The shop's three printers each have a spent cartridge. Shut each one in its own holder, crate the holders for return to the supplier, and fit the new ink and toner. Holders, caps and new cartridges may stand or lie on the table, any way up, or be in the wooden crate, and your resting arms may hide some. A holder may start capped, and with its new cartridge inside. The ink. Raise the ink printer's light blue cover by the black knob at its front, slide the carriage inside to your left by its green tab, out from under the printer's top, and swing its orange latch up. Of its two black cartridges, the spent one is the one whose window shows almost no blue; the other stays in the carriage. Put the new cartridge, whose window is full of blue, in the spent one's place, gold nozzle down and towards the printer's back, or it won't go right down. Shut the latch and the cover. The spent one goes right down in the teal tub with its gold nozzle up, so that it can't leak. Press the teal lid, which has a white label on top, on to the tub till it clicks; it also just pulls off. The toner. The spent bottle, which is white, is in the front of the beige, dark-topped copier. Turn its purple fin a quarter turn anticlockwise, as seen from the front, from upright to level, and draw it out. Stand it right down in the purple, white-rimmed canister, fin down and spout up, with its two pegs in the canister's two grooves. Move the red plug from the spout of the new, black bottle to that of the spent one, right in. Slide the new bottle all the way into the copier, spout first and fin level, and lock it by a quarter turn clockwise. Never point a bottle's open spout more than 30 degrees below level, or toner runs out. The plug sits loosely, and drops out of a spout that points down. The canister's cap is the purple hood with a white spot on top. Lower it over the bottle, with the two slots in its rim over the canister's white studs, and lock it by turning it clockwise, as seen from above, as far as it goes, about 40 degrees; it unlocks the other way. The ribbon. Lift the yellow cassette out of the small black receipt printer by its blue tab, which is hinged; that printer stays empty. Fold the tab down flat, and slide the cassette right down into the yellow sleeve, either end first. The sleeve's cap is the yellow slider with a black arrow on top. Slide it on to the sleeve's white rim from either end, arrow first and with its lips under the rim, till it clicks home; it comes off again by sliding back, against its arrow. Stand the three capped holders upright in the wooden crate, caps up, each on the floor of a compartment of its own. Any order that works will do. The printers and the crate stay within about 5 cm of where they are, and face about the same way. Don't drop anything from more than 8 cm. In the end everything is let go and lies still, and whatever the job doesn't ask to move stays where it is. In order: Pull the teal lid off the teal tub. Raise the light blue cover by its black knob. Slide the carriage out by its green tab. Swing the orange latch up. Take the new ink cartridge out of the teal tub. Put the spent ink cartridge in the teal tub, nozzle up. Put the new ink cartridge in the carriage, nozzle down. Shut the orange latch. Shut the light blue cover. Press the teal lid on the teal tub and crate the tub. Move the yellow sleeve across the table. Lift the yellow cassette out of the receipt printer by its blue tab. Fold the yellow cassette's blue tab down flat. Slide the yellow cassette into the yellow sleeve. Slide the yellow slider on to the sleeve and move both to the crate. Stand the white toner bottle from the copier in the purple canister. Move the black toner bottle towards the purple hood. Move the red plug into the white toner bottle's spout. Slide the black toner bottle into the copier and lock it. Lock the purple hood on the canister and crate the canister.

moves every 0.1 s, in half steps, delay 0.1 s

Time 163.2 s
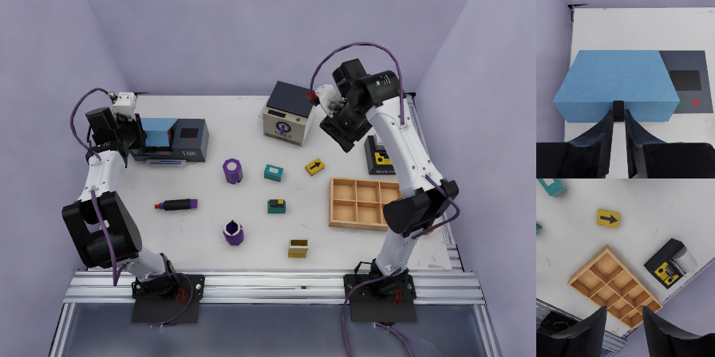C562 R553680372496596529569482570047 L399702399502555583600501498014

L500596467484500498500
L501588475484500498500
L501572480487500498500
L501572483486500497500
L500574486484500498500
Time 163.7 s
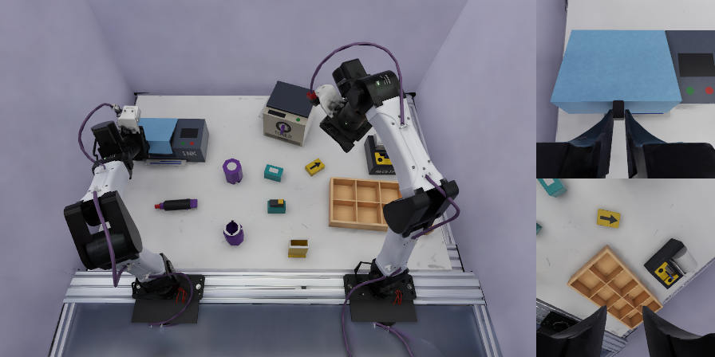C562 R553680372496596529569482570047 L399710395501555583600501498014

L500574486484500498500
L499572487484500498500
L502570490484500498500
L503566492484500498500
L503564492487500498500
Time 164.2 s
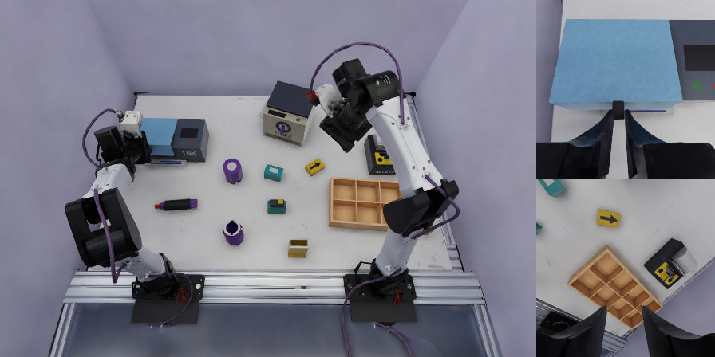C562 R553680372496596529569482570047 L399715394501556583600501498014

L503562494487500498500
L503554494489500500500
L503548494487500498500
L503542494490500498500
L500540494490500498500
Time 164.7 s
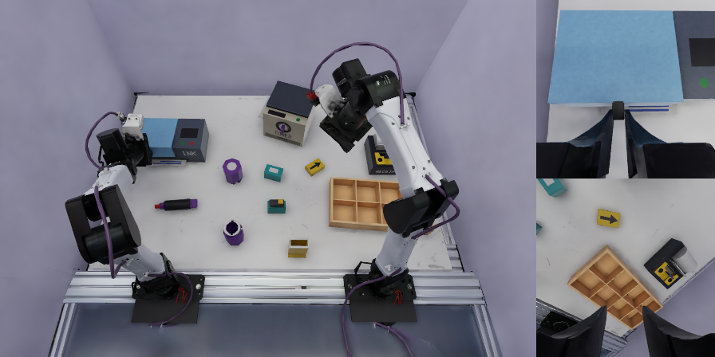C562 R553680372496596529569482570047 L399718394502557582600501498014

L503542494490500498500
L503540494490500498500
L503536494490500498500
L500524494493498498500
L502518493493498498500
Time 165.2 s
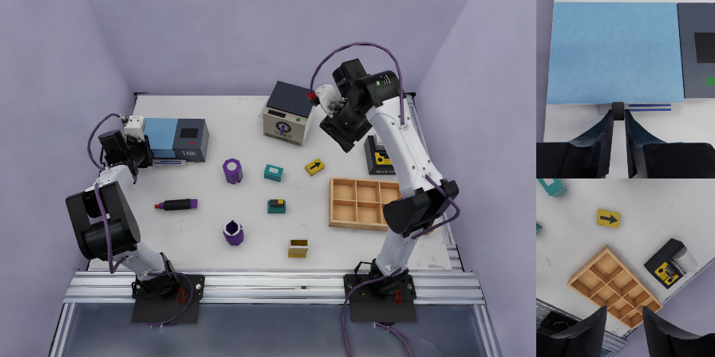C562 R553680372496596529569482570047 L399721394502558581600501497014

L502518493493498498500
R481512504499494501500 L502518493493500498522
R463524507499490501500 L502518493493500498522
R442542514496484504500 L500500489496498498518
R422556519494478505500 L503470486
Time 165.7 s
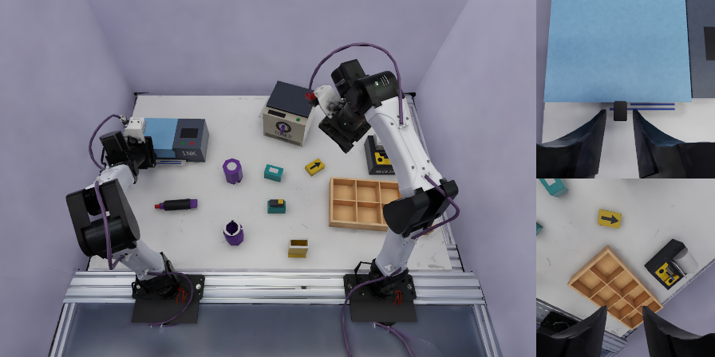C562 R551681371496596528568482571047 L398724394501561579600501499035

R431552523496482507500 L503458486504502499500
R430560525496482507500 L503444483506502500500
R429560523496482507500 L505434485510502502500
R426558523496480507500 L503434483508502500500
R416564524496478507516 L503448486506502500500
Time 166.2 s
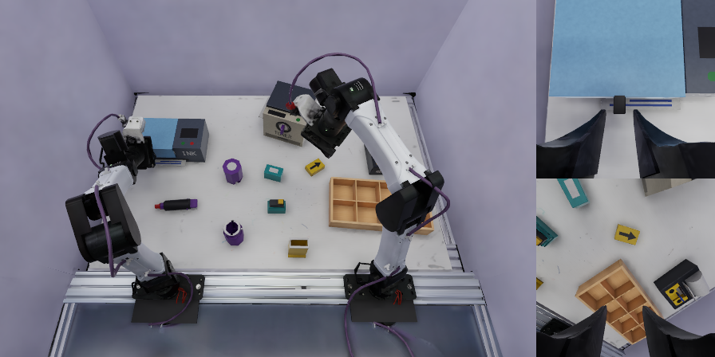C562 R540689373491597524560486579047 L398720392500560580600501499035

R416568524494476508516 L503464489
R422564522494478508512 L504474493
R419564522494476508500 L503476494
R416566522494476508500 L503474497
R417560520495478510500 L503472500506504500500
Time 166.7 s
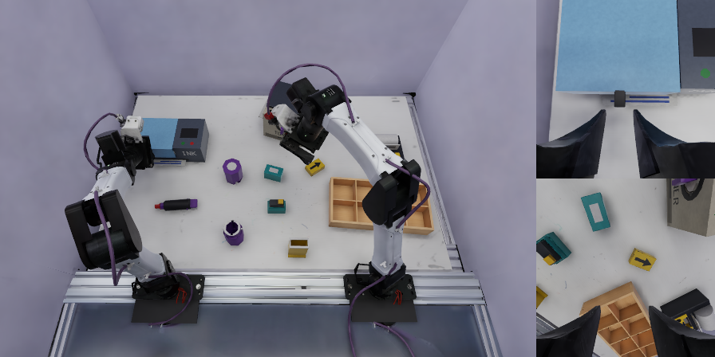C562 R527700376486597518550492586063 L398718391500560580600502499035

R413558521497476511500 L503472503507504499500
R412550526498476513500 L503478506506504500500
R413544527501478513500 L501486507
R412550526500478511500 L501492507
R417554520497478511500 L501498504
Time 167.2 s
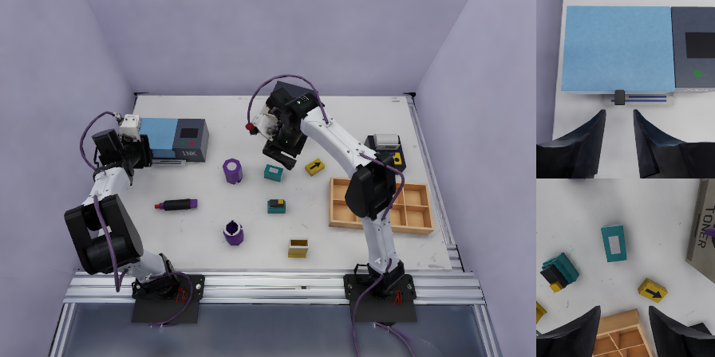C562 R514712378481598511539497592063 L398715390501559581600502498035

R424550519497480511500
R442538514498484510500
R457534510500488508500
R469530508503490509500
R471532508503492509500
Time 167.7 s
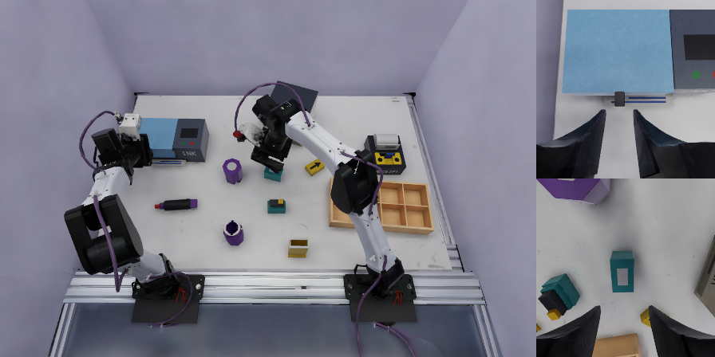C562 R505721380478597507531500595063 L398714391501558581600502498035

R476538504500492506500
R479536501498494504500
R479534501498494504500
R480538497497494503500
R482542495496494501500
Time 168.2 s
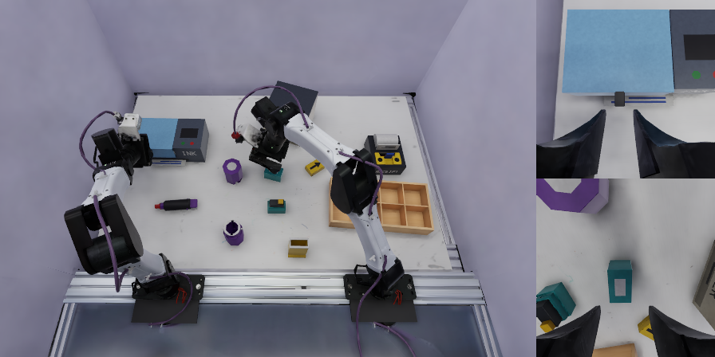C562 R503724381476597509530499596063 L398714391501558581600502498035

R482542495496494501500
R485534495497494503500
R487528495497494503500
R487522495497496503500
R486514497497496503500
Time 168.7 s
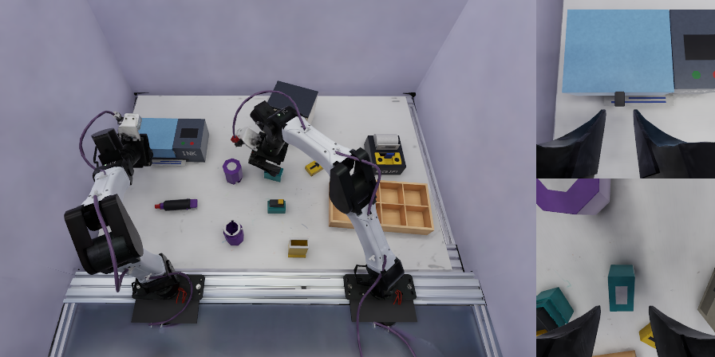C562 R502727381476597508529499596063 L398714391501558581600502498035

R486514497497496503500
R487514495497496503500
R489514497
R490510498
R496506498
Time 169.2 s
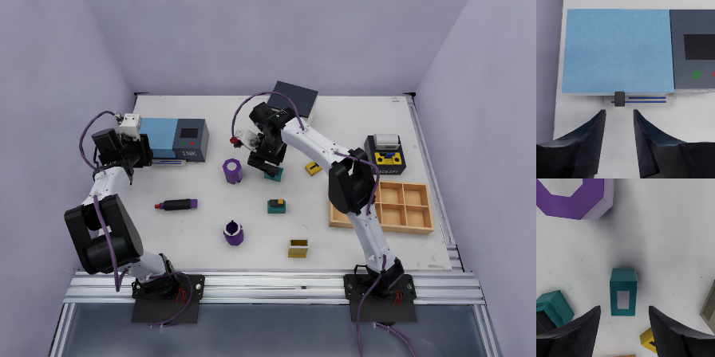C562 R501729381475597507527500596063 L398714391501558581600502498035

hold
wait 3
R506504500
R507510502500502500500
R508516503
R510516505500504500500
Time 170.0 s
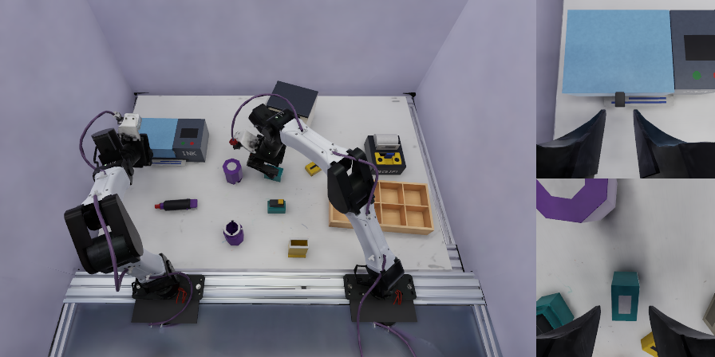C562 R500731380475597506527501596063 L398714391501558581600502498035

R510512507
R508508509501506501500
R507508507501506501500
R507508507503506503500
R508512506501506501500
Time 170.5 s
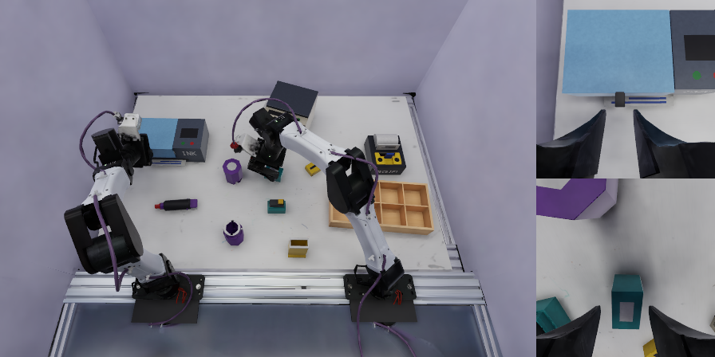C562 R501734380475597505527502596063 L398714391501558581600502498035

R510512507501506501500
R508504512503508503500
R508504512503508503500
R510500510503508503500
R508494509503508503500
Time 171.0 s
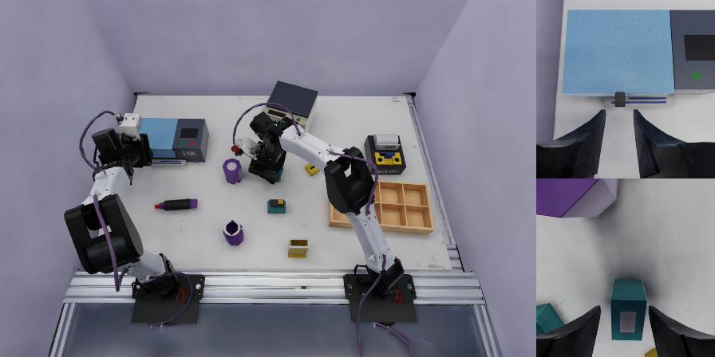C562 R501738379475597505527502596063 L398714391501558581600502498035

R507490510503508503500
R507486510503508503500
R508486509501508501500
R508484509501506501500
R508486509501506501500
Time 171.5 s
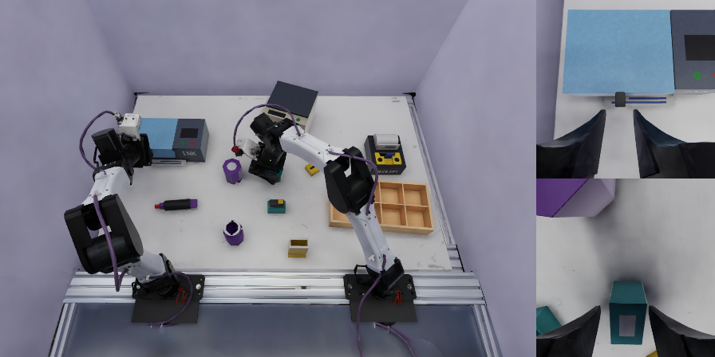C562 R501739380475597505528502596063 L398714391501558581600502498035

R505486506
R503486503
R499486501
R497486500
R499486501
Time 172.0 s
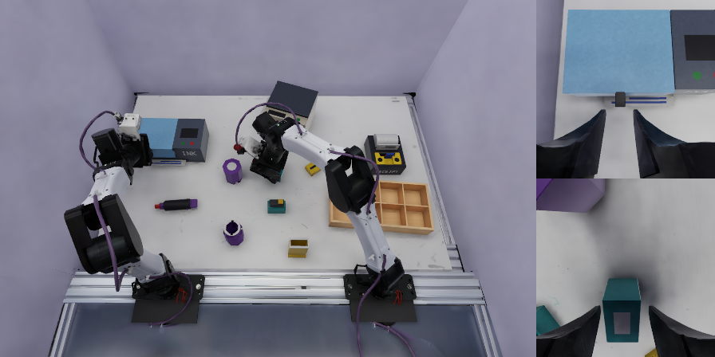C562 R502739380475597506530502595063 L398714391501558581600502498035

R499486501
R499486501
R499490501
R499492499
R499496501
hold
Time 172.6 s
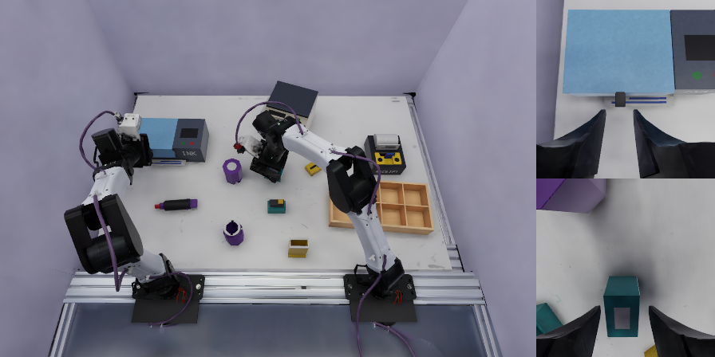C562 R502737381475597506530502595063 L398714391501558581600502498035

hold
hold
hold
hold
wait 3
R500504500500500500460
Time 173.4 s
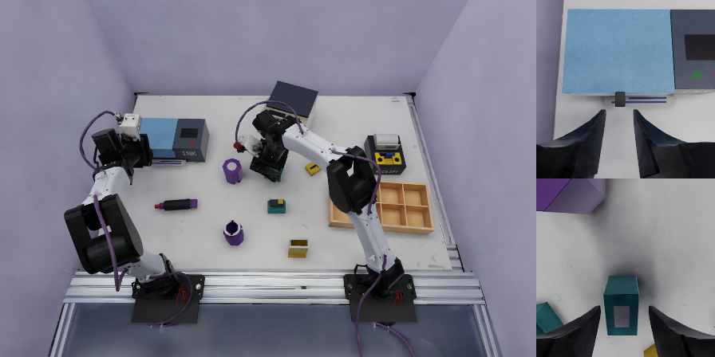C562 R502737381474596507530501595063 L398714391501558581600502498035

R501504499500500500460
R500504500500500500460
R500504500500500500466
R499504499500500500466
R500504500500500500466
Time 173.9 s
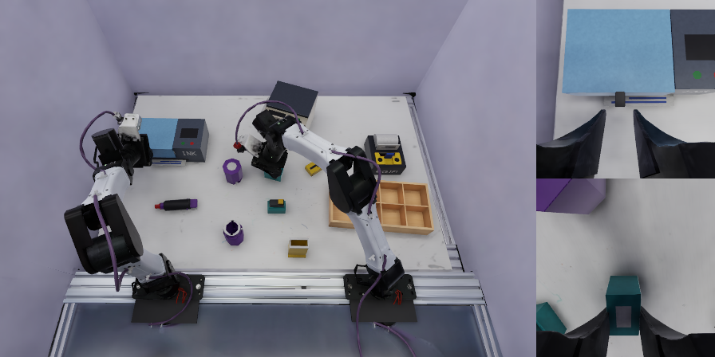C562 R502737381474596507530501595035 L398714391501558581600502498035

R501504499
hold
R501504499
hold
R501504499
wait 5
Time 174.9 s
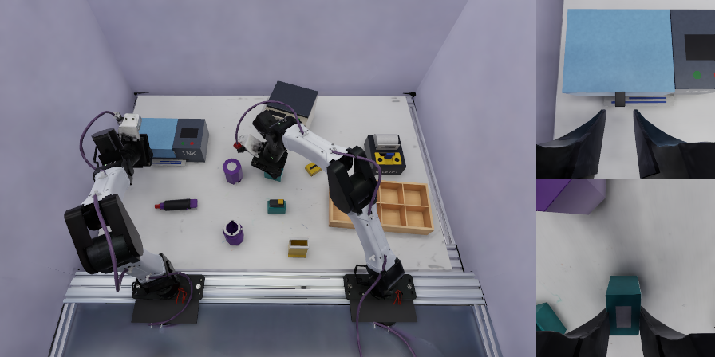C562 R502737381474596507530501595035 L398714391501558581600502498035

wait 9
R499484499
R500468497
R497444491499498499490
R495422483500496500490
R494404459501488501490
R496398429501480501490
R500400407503474503490
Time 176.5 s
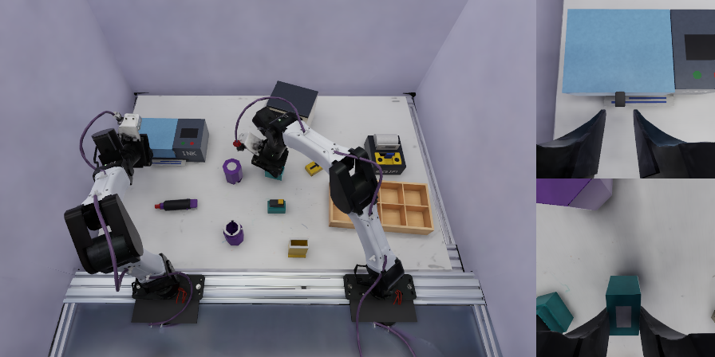C562 R503731378475597505529502596035 L398714391501558581600502498035

R503410398503472503490
R504430405501472501490
R505448415500474500490
R504464425497478500490
R505470432497480500490
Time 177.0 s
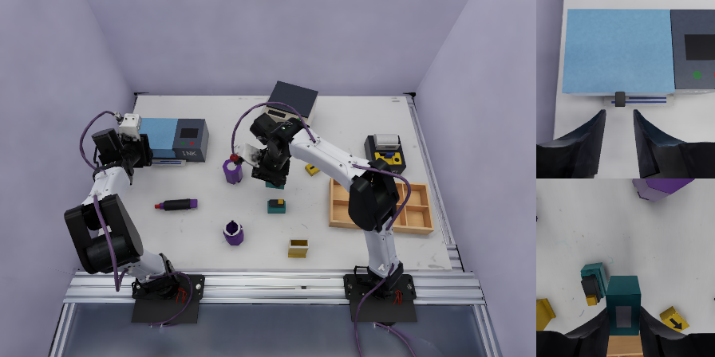C562 R503718362474596504514500599035 L398714391501558581600502498035

R505470444499484501490
R501472458499486501490
R501484466499490501490
R499496476499492501490
R501504477499492501490
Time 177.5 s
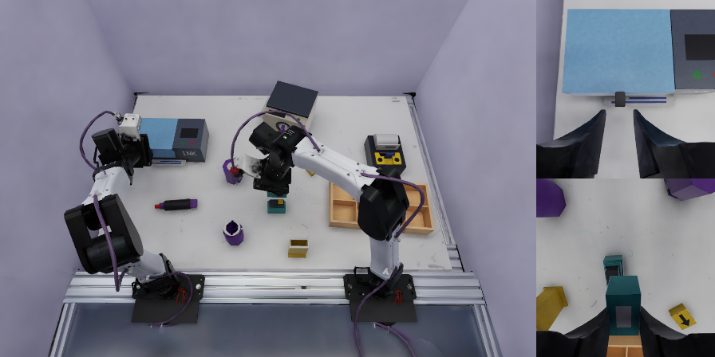C562 R504715354475597501506501600035 L398714391501558581600502498035

R496504484500494503490
R489498488501494507490
R488496490503494509490
R486494491504494510490
R486490494505494509490
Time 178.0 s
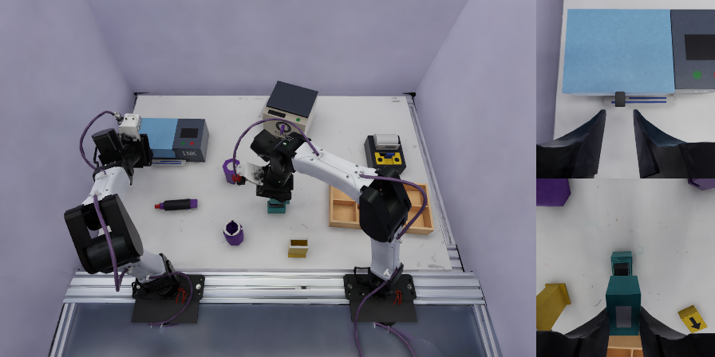C562 R506719351477597498504503600035 L398714391501558581600502498035

R484486498504494507490
R484482501504496507490
R486484500504496507490
R487484501504496507490
R487484501503496506490
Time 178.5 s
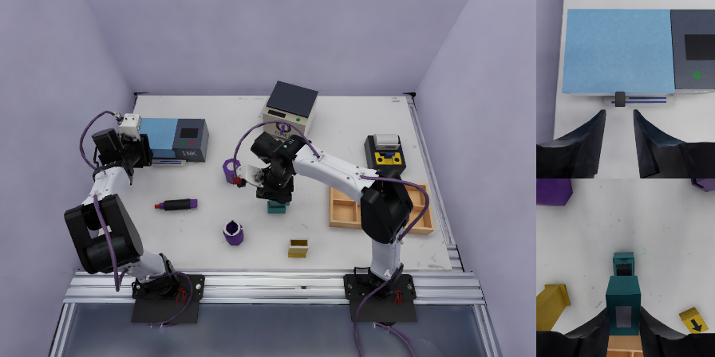C562 R506720350476597499503502600035 L398714391501558581600502498035

R489484500503498506490
R492488500
R493488501
R494490503
R496494504
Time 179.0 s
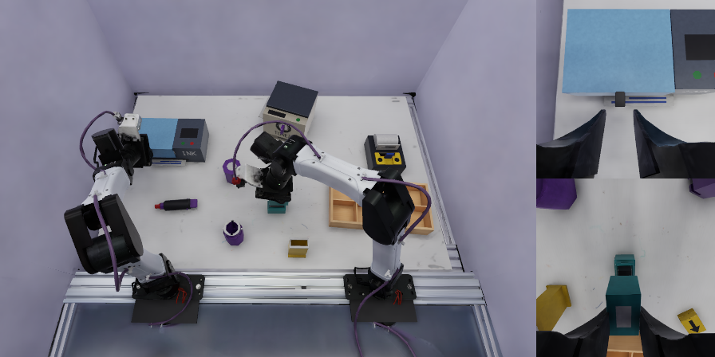C562 R505719350475597499502501600035 L398714391501558581600502498035

R496496504
R497496503
hold
hold
hold
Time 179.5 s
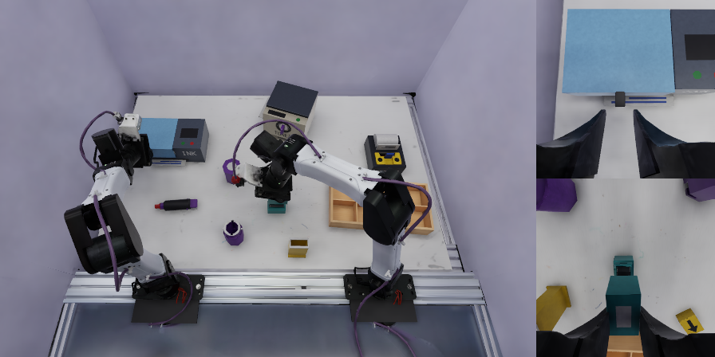C562 R504718350474596500502501600035 L398714391501558581600502498035

hold
R497506500
R493510501499502501490
R493508501
R494508500
R497510500
R497510500
R497510500
R499510499
R499510499
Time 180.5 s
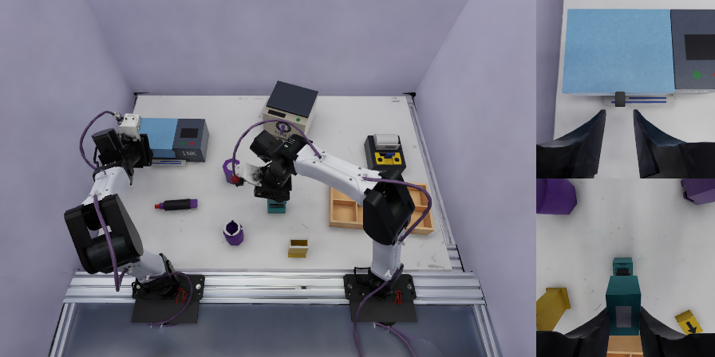C562 R504718350472596500502500600035 L398714391501558581600502498035

R499510499
R500510497
R501510499
R503510497
R503510497
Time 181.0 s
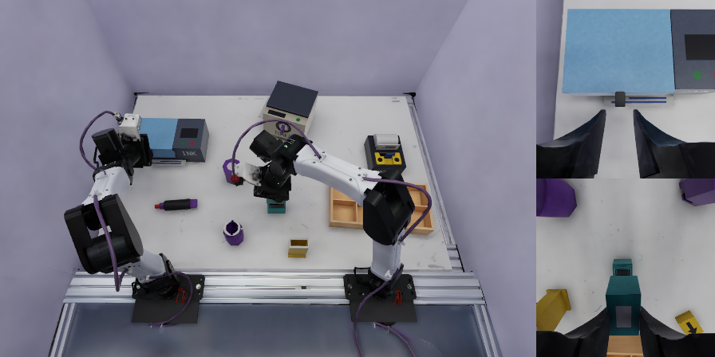C562 R503718350472596500503500600035 L398714391501558581600502498035

R503510497
R503508497
R503508497
R503504497
R503502497
R503502497
R503502497
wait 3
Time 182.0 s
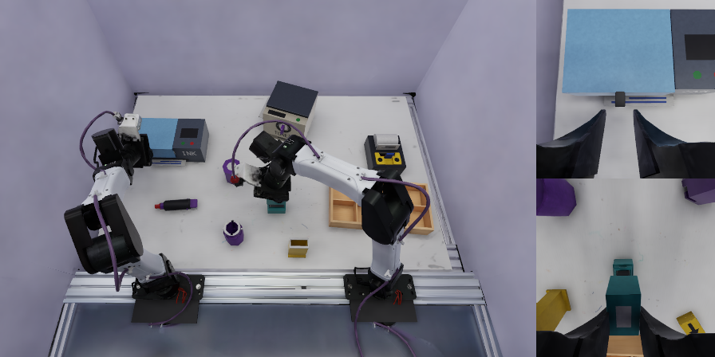C562 R503719350473596500503501600035 L398714391501558581600502498035

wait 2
R500508500
R500516500
R501514501
R497514503
R494514505
R494516505
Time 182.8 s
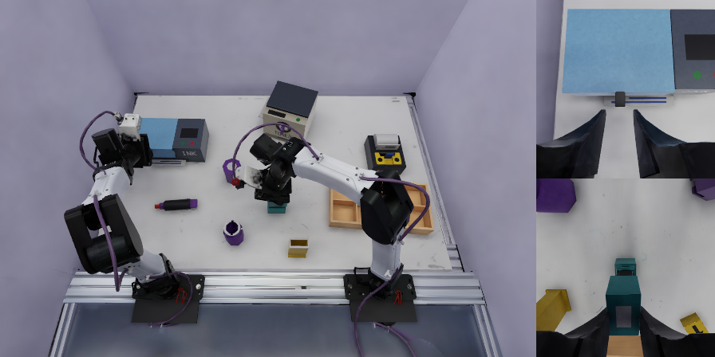C562 R504721349474596499503502600035 L398714391501558581600502498035

R496518504
R496518507
R496518507
R494512505
R496506507
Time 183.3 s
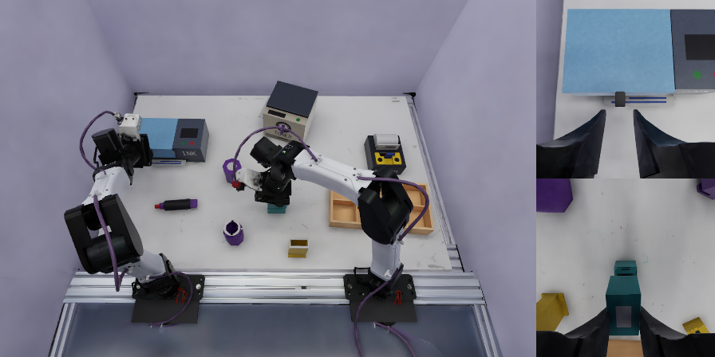C562 R504724349474596499503502600035 L398714391501558581600502498035

R496502507
R497502506
R496502504
R497502503
R498502504
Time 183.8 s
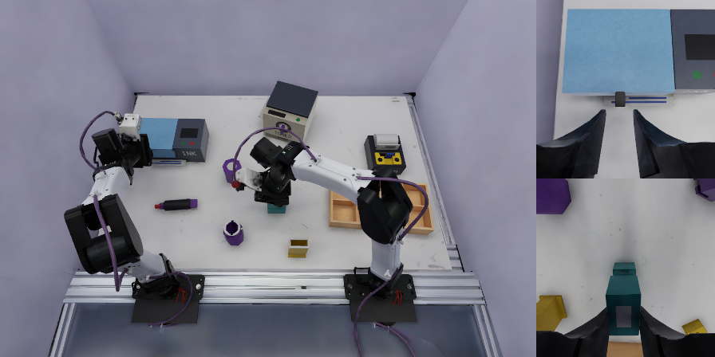C562 R504725350473596499503501600035 L398714391501558581600502498035

hold
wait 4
R501502504
R503506506
R501512504
R500516503
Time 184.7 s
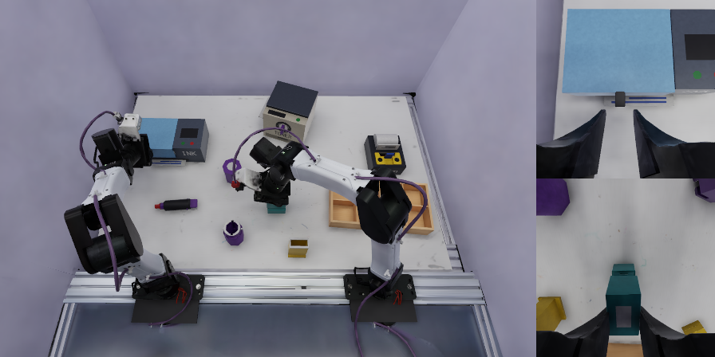C562 R503725350473596500503501600035 L398714391501558581600502498035

R501520501
R504520502
R504520502
R503520503
R500520503
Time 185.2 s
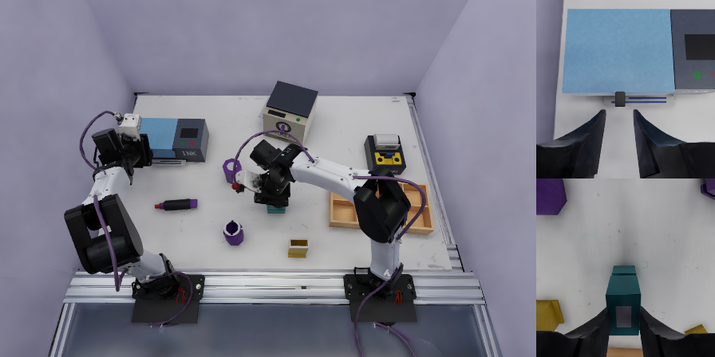C562 R503728350473596499503501600035 L398714391501558581600502498035

R501520504
R501518504
R501516504
R501512504
R501508504
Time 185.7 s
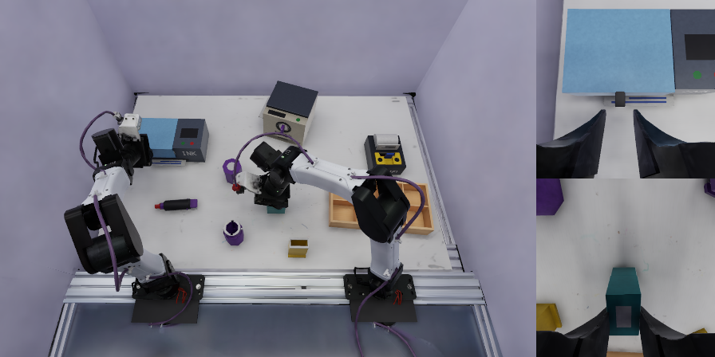C562 R503730350473596499502501600035 L398714391501558581600502498035

R501508504
R501508504
R501508504
R501508504
R503492503
R503474503
R507454504
R514436506
R541420511
R566412512
R590414508501502499490
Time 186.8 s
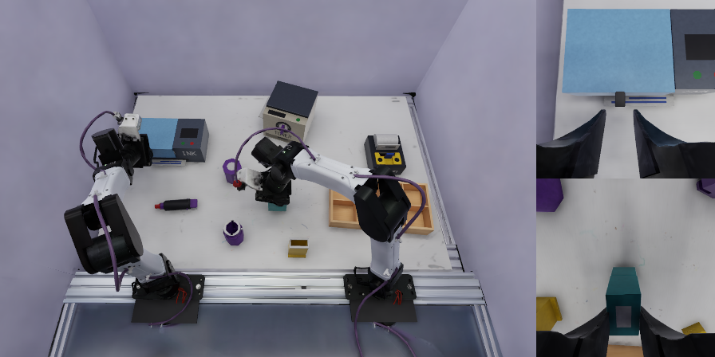C562 R506727351474596498503503600035 L398714391501558581600502498035

R600410504
R592418496506500503490
R593436482
R596448473499498499490
R590454473
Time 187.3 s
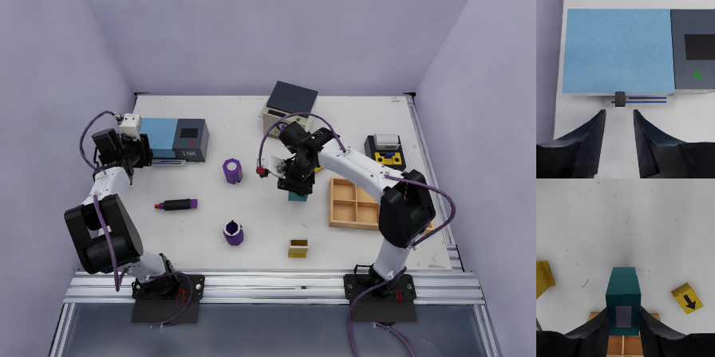C562 R522717355473596501506501600035 L398714391501558581600502498035

R591452469500500500490
R593452465
R586454460501500501490
R585456456
R576462456
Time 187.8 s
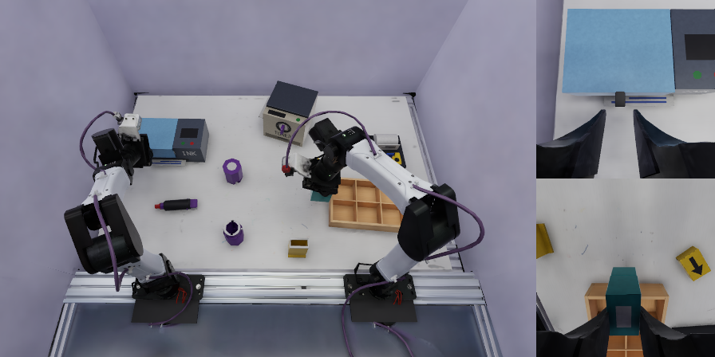C562 R539713353474596502510501600035 L398714391501558581600502498035

R569470451497498500490
R559472455
R545482457
R535490461
R527496464
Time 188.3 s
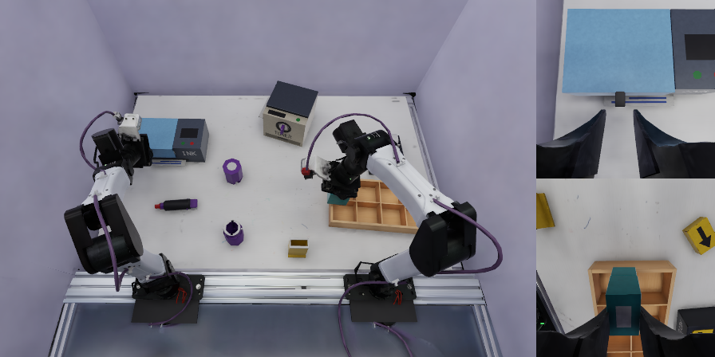C562 R550711349474596502511501599035 L398714391501558581600502498035

R522496468499498501490
R518492472
R516492476
R516490479
R515490481
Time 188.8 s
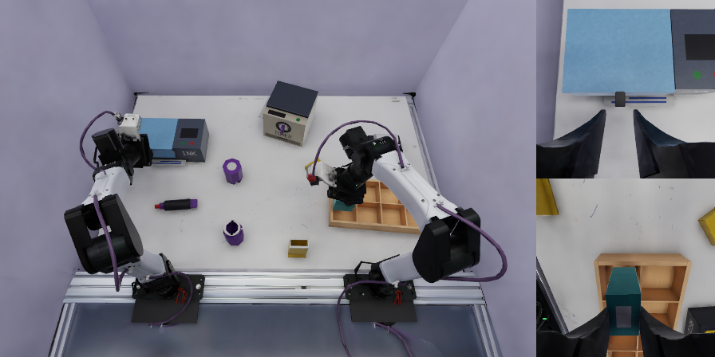C562 R554714345474597500510503599035 L398714391501558581600502498035

R510488485
R506484489504500504490
R502482490504500504490
R500482492
R500482489
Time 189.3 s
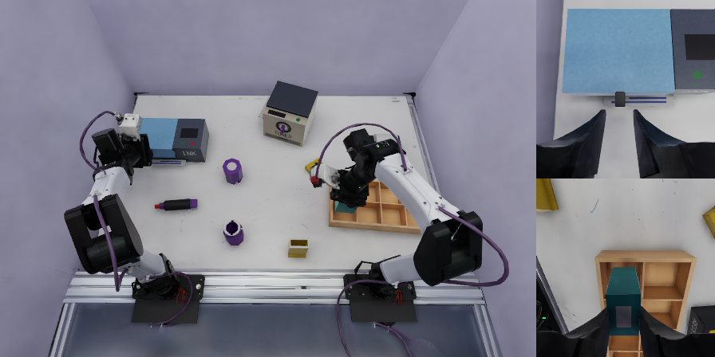C562 R555715344474597500510503599035 L398714391501558581600502498035

R500482489
R502484490
R502490490
R502498490
R502502493
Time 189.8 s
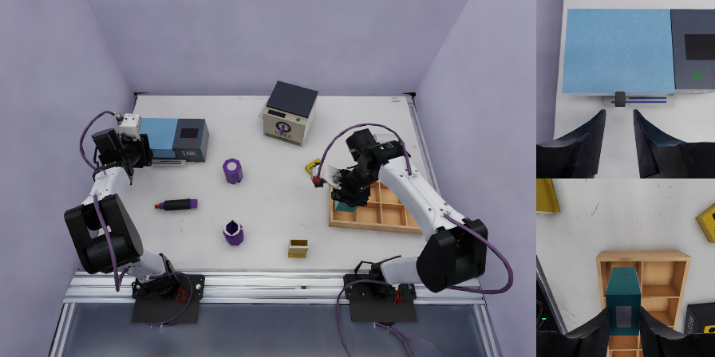C562 R555712344472596503510500599035 L398714391501558581600502498035

R502502496
hold
hold
hold
hold
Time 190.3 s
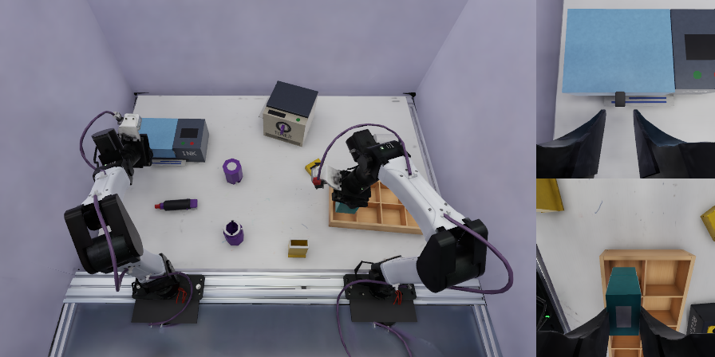C562 R555712343472596501510502599035 L398714391501558581600502498035

hold
R499506501
R499512501501500499490
R499518499503498497490
R499522499
R500522503504500496490
R500518508507500496490
R500518511509500497490
R500518511507500496490
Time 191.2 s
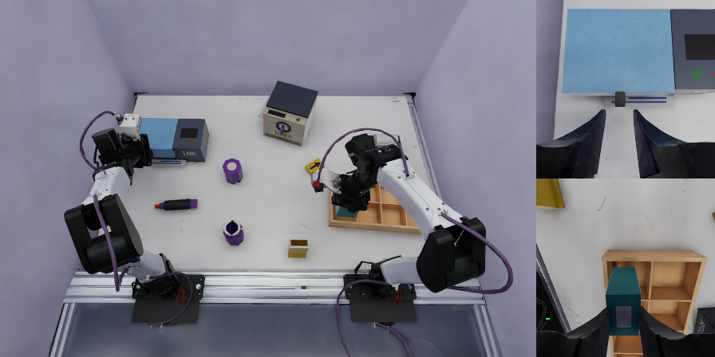C562 R556716341473596499510504599035 L398714391501558581600502498035

R500520511507500496490
R500518511507500496490
R500518511507500496490
R500518511507500496490
R500520511507500496490
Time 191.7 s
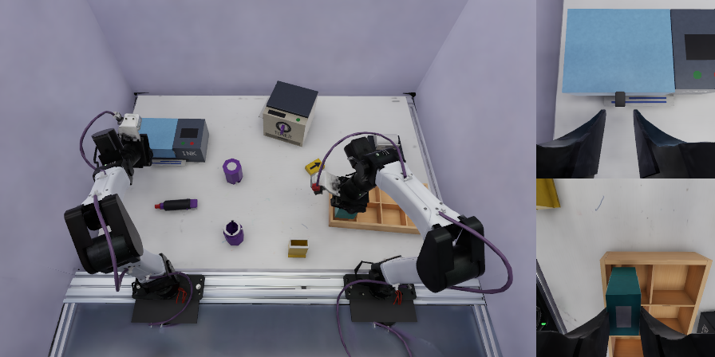C562 R556719341473596500510503599035 L398714391501558581600502498035

R501522510507500496490
R500524508507500496490
R498520510507500496490
R500520511507500496490
R498518513507500496490
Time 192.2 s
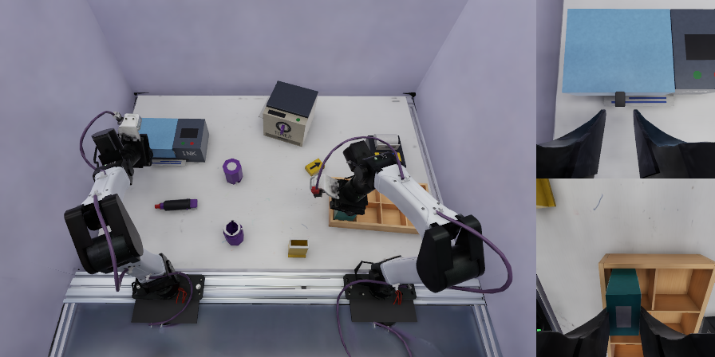C562 R556723341473596500510503599035 L398714391501558581600502498035

R500522511504500496490
R501524510504500496490
R501522510504500496490
R501524510504500496490
R501522510504500496490
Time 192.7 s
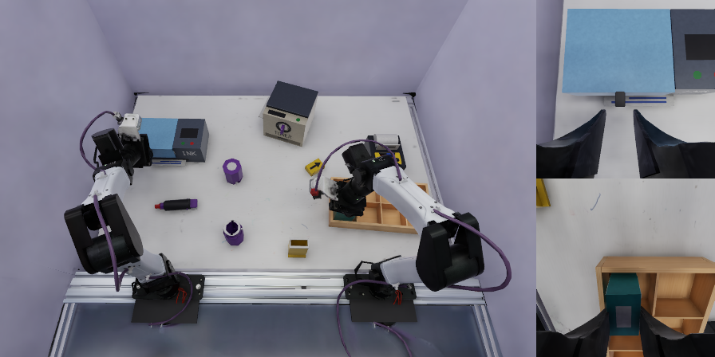C562 R556726341473596501510502599035 L398714391501558581600502498035

R500526511504500496490
R501526510504500496490
R501524510504500496490
R501516510504500496490
R501512510504500496490
